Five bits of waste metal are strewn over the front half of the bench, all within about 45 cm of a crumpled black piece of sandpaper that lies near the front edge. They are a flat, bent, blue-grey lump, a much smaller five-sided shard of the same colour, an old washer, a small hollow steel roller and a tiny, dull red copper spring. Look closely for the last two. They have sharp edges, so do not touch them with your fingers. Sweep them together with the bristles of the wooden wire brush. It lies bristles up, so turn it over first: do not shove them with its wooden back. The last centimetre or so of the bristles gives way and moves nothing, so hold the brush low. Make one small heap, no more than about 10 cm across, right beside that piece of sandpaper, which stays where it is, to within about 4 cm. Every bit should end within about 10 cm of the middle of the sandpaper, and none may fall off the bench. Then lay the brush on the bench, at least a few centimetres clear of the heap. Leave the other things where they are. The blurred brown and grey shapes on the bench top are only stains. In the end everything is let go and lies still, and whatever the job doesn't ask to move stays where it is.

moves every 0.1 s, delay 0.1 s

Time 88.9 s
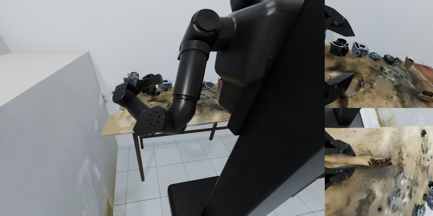C534 R644630450432573510515501599024e685563361 L493584446544534583524585453092e505566327

R501490501 L513496499508510511500
R501490501 L513495499508510511500
R501490501 L511495499508509511500
R500490501 L510493499508509511500
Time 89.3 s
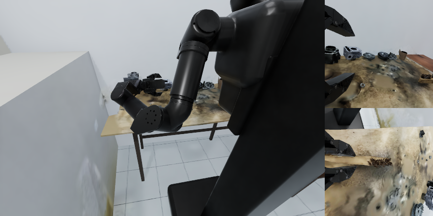C534 R644627450432573510515501599024e686562360 L499583445551532580503592460092e502567330

R500490501 L510492499508509511500e490500508
R501493501 L505494500505506507500
R501493501 L505494500505506507500
R500491500 L508491499507508510500
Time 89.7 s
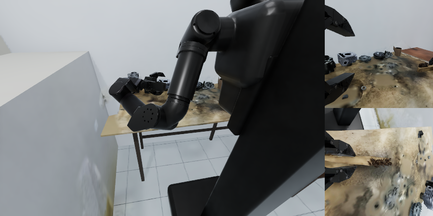C534 R644624450432573510515501599024e686562360 L503581444556532577488594470092e499567333

R500490501 L507488500508510512500
R501490501 L506486500509510512500
R501490501 L504485500509509511500e483494508
R501490501 L503485501508509511500e481492507
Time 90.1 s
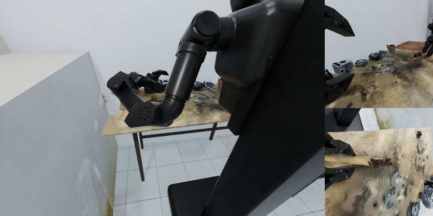C534 R644621450432573510515501599024e686561359 L507577443561533572470594483092e496568338

R500490500 L503487499507510513500
R500490500 L504486500508510512500
R500493501 L502489501506506507500
R501496501 L499495502503502502500
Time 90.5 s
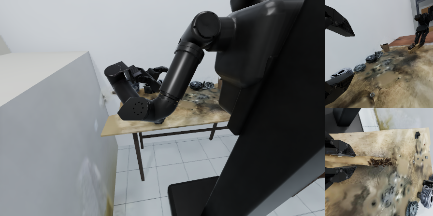C534 R644618450432573510515501599024e687561359 L508572443565535567455589497092e490566341

R501498501 Le497497497
R500498501 Le497496496
R500498500
R500498500
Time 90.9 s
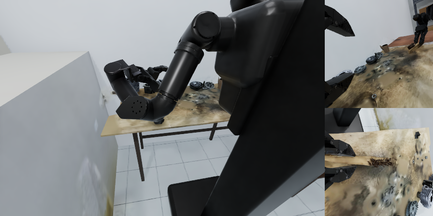C534 R644618450432573510515501599024e687561359 L508571443566534567454589500092e489565342

hold
hold
hold
hold
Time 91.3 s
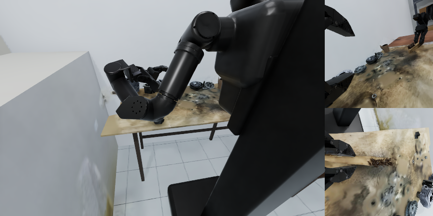C534 R644618450432573510515500599024e687561359 L508571443565535567454589500092e489565342

R496500501500501502490e498502501
R485502504497503507490e494507505
R467505508492506515490e488514511
R449506511488508522490e481521518
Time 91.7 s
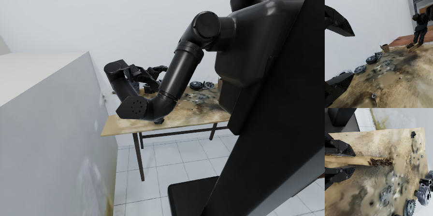C534 R640618451428568510518505598024e685562360 L508571443565535567454589499092e489565342

R433504514484508527490e475525524
R419500515480507531490e470527531
R406492515477504533490e465527538
R397484511473500533490e461525543
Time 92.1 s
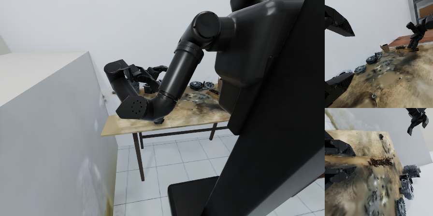C534 R617618455409542507522532592024e677570368 L508571443565535567454589499092e489565342

R392475505471494532490e458521549
R391467497470489529490e456515552
R395461489471484525490e455509554
R402456481472480520490e456503554
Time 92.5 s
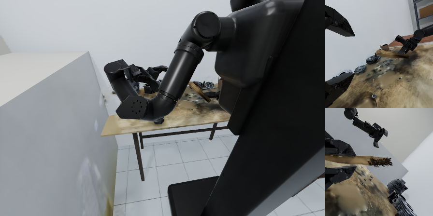C534 R576609457400496494493572569024e661579386 L508571443565535567454589499092e489565342

R413455474474477515490e457497552
R427458469478476510490e460492547
R441463468481477506490e464488542
R455469470485479502490e469487535
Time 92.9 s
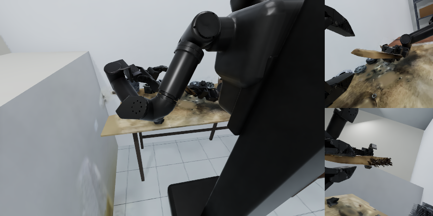C534 R538589446411464471457587525024e643578407 L508571443565535567454589499092e489565342

R467477474489482500490e475487528
R477483481492487499490e481489520
R486491488495492499490e489493512
R494497494498497499490e495497505
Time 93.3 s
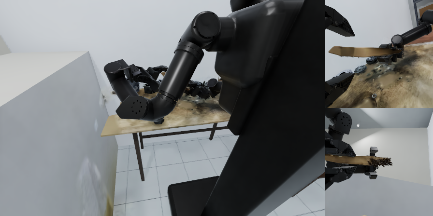C534 R526580437419457459453588501024e634573418 L508571443565535567454589499092e489565342

R498500497
hold
hold
hold
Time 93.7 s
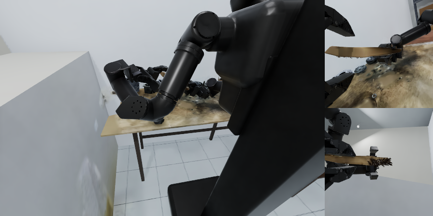C534 R525579437420458458453589500024e634573418 L508571443565535567454589499092e489565342

L500500500500500500460
L500500500500500500460
L500500500500500500460
L500500500500500500460
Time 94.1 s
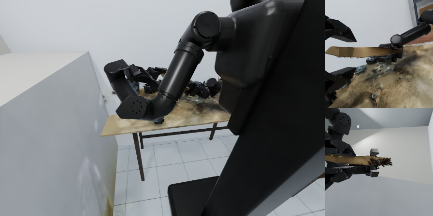C534 R525579436420458458454589499024e634573418 L508571443565535567454589499060e489565342

L500500500500500500460
L500500500500500500460
L500500500499500500471
L500500500499500500471
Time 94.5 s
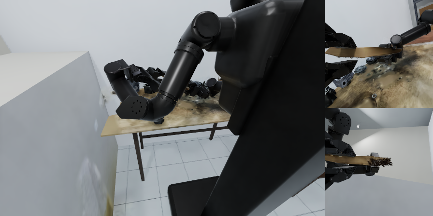C534 R525579436420458458454589499024e634573418 L508571443565535567454589499030e489565342

L500500500500500500471
R500501500501500500540
R500501500501500500540
R500500500500500500540
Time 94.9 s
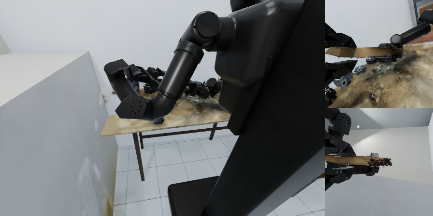C534 R525579436420458458453588500036e634573418 L508571443565535567453588499030e488565342

R500500500500500500539
R500500500500500500526
R500500500500500500515
R500500500500500500506
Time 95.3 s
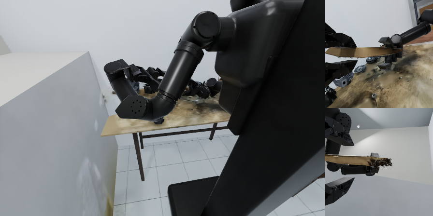C534 R525579436420458458453588500081e634573418 L508571443565535567453588499030e488565342

hold
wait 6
R504504503502501499500e504500501
R515513512508504496500e518501500
R531524524515509492500e536502499
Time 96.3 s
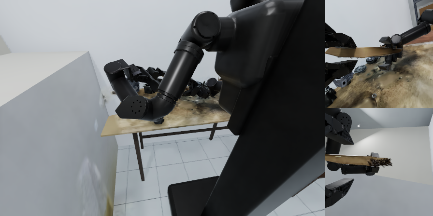C534 R526579437420458458453589501084e634573419 L508571443565535567454589499030e488565342

R547530535522512489500e552501497
R560532540527513486500e564496494
R568526541531513485500e570490492
R572519539533512484500e572483489
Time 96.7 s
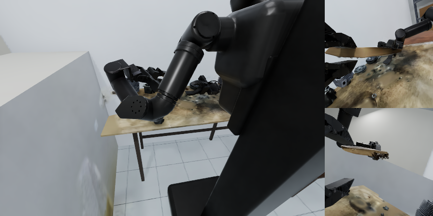C534 R546592451408489463473588539084e656572417 L508571443565535567454589499030e488565342

R569509533533510483500e568476487
R561500525530507484500e561472488
R550493517526504487500e550471489
R536492510520501490500e536476492
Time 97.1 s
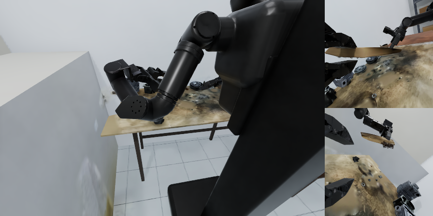C534 R572595464405524479499565576084e681563413 L508571443565535567454589499030e488565342

R521494504512500494500e521484495
R508497501505500498500e509493497
R503500500
hold
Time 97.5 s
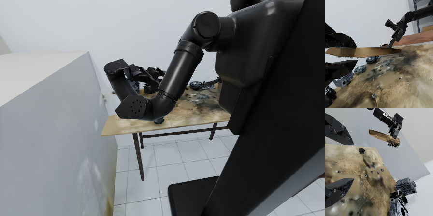C534 R579593465407533483503552585084e690557411 L508571443565535567454589499030e488565342

hold
hold
L501500502e500500500
L502500507499499498490e500502504
L504502516498499497490e500504510
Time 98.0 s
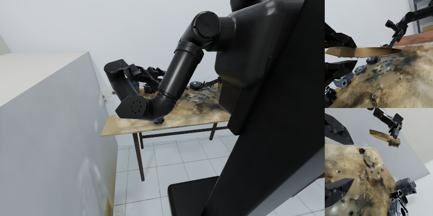C534 R579594465407533483503552585084e690557411 L508571444565535567454589499030e488565342

L507503524498499495490e499505516
L509503531497499493490e498506521
L512505536494499492490e498506526
L516507540492499492490e498506530
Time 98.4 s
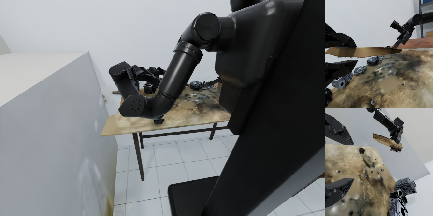C534 R579594466407533483503552585084e690557411 L511572454566532568462592494030e488567349

L520510543491500492490e498505534
L525513543489501493490e497504537
L528517543486502494490e497502539
L532521540483503495490e497499542
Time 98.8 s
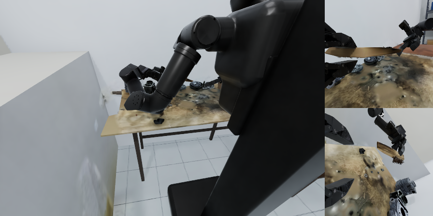C534 R579594466407533483503552585084e690557411 L519578471569535563473594478030e487569362

L534526536481504498490e497497542
L535531530480505500490e498494542
L533534524478505503490e498491542
L528537517476505506490e498489540
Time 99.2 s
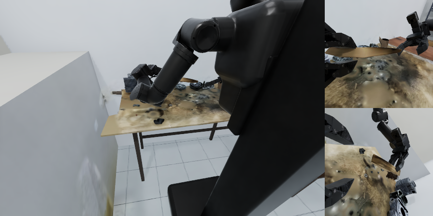C534 R579594466407533483503552585084e690557411 L532590484573549548474584453030e487568378

L523538509476505508490e498486539
L515539503476505510490e498485536
L507538497477504513490e498483534
L498535494478503514490e497482530
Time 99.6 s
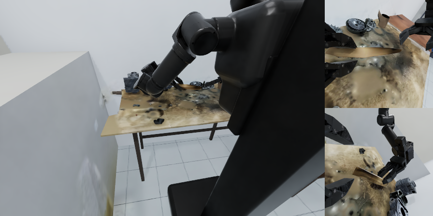C534 R579594466407533483503552585084e690557411 L540607486568570522463559428030e486563393

L490531490478502514490e497481528
L482527488479501515490e498482525
L478521488482500515490e498483521
L476517489485499513490e498484518
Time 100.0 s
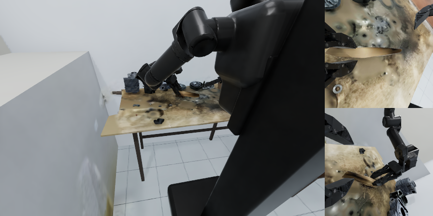C534 R579594466407533483503552585084e690557411 L536620482553584496453526416030e486557404

L476513490487499512490e498485515
L477509491489499510490e499488512
L483505493492499507490e499491509
L488503496495499505490e499494505
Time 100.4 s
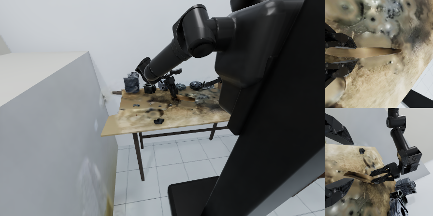C534 R579594466407533483503552585084e690557411 L528624478541589481452504412030e485552409

L493501498498500503490e499497502
L497501499
L498501498
L498501498
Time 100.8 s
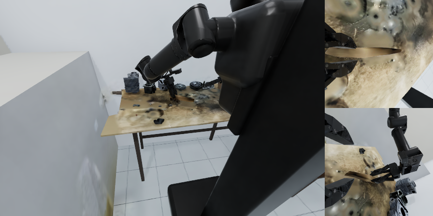C534 R579594466407533483503552585084e690557411 L527625477539590479453500412030e485551410

L497502498
L497502498
L498502498
hold
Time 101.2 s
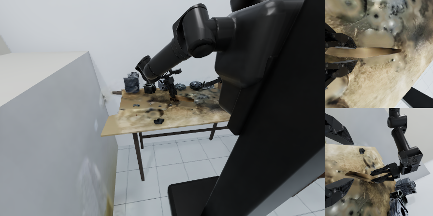C534 R579594466407533483503552585084e690557411 L526625477538590479453500412030e485551410

hold
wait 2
L500503500500500500508
L500506500
L500507499
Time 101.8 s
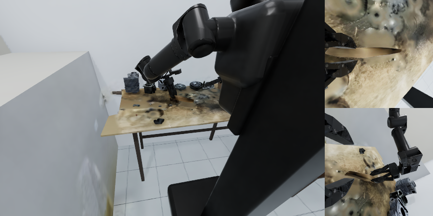C534 R579594466407533483503552585084e690557411 L526625477538590479452499412030e485551410

L501506499
L501505500
L502504500e500495504
L502504500e499495505
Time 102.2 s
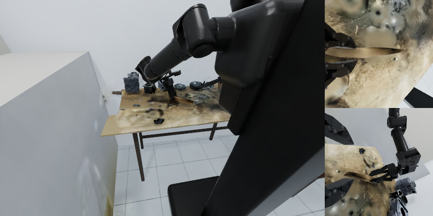C534 R579594466407533483503552585084e690557411 L526628476538590479453499412030e485551410

L498504501
L499503502
L501503501
L502503501500501499500
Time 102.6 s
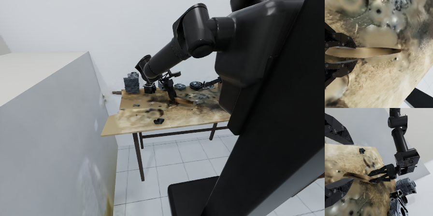C534 R579594466407533483503552585084e690557411 L525630476538590479453499412030e485550410

L501504500
L502504501
L502503501
L502503501
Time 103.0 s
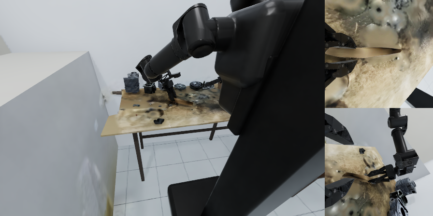C534 R579594466407533483503552585084e690557411 L525632476538590478452499412030e486550411

L501504501
L501504501
L501504501e499496502
L501503500e498496502
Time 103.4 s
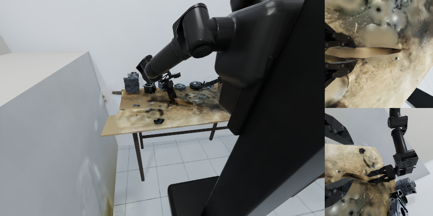C534 R579594466407533483503552585084e690557411 L525632476539590478452500412031e487550412

L500502500
L500502500
L500502500
hold
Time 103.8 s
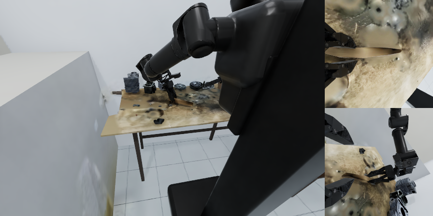C534 R579594466407533483503552585084e690557411 L525632476539590478452500412031e486549412

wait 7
L500503500
L500504500
L500504500
L501503499
